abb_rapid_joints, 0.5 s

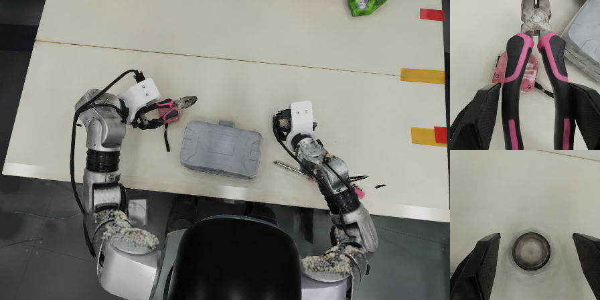R joints -30 -40 24 -9 59 48 -23, 353 -111 56, 74 23 -63, 30 -95 -1, 60. L joints -32 37 7 4 28 43 -91, 305 208 91, 33 -44 -84, -80 -59 0, 54. Camera 96 16 755, 21 2 -98, 14 -99 1
T_ROB_R: MoveAbsJ [-30.4,-39.7,23.8,-8.6,58.9,47.9,-22.7], vmax, fine, tool0;
T_ROB_R: g_MoveTo 59.8;
T_ROB_L: MoveAbsJ [-31.6,37.4,6.5,3.5,28.4,42.8,-91.5], vmax, fine, tool0;
T_ROB_L: g_MoveTo 54.2;

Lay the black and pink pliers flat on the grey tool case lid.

T_ROB_R: MoveAbsJ [-30.6,-39.7,24.3,-8.8,58.7,47.7,-22.1], vmax, fine, tool0;
T_ROB_R: g_MoveTo 60.4;
T_ROB_L: MoveAbsJ [-29.5,42.5,-5.7,-11.4,12.4,42.3,-91.8], vmax, fine, tool0;
T_ROB_L: g_MoveTo 41.9;
